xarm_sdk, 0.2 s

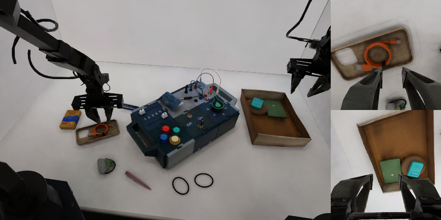R 446 -369 159, 8 -1 -100, 18 98 1, 44. L 319 260 67, -2 0 -100, 16 -99 0, 25. Camera -95 -9 586, 68 10 -72, 14 -99 0
right.set_servo_cartesian([445.7, -369.1, 159.4, 179.7, 4.7, 169.7])
right.set_gripper_position(529)
left.set_servo_cartesian([319.1, 259.7, 66.9, 179.9, 0.9, 9.1])
left.set_gripper_position(306)

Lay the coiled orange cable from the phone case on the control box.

right.set_gripper_position(542)
left.set_servo_cartesian([322.7, 261.1, 44.9, 179.5, 0.6, 9.5])
left.set_gripper_position(305)
